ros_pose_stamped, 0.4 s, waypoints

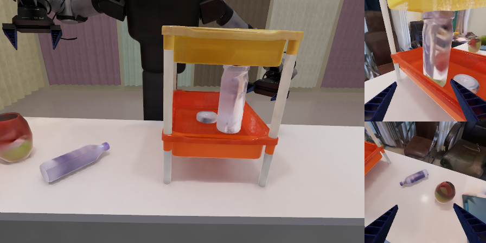R 334 -408 331, 71 32 -62, 40 -92 -1, 103. L 339 366 188, 75 -66 -3, -66 -75 3, 100. Camera 1118 51 412, -92 4 -40, 3 100 4
right_pose: {position: {x: 0.3336, y: -0.4080, z: 0.3312}, orientation: {x: -0.882, y: -0.184, z: -0.424, w: 0.092}}
right_gripper: {position: 0.1034}
left_pose: {position: {x: 0.3393, y: 0.3661, z: 0.1878}, orientation: {x: 0.675, y: -0.245, z: 0.647, w: 0.255}}
left_gripper: {position: 0.0998}

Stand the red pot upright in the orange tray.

left_pose: {position: {x: 0.3365, y: 0.3729, z: 0.1860}, orientation: {x: 0.678, y: -0.240, z: 0.648, w: 0.251}}
left_gripper: {position: 0.1002}
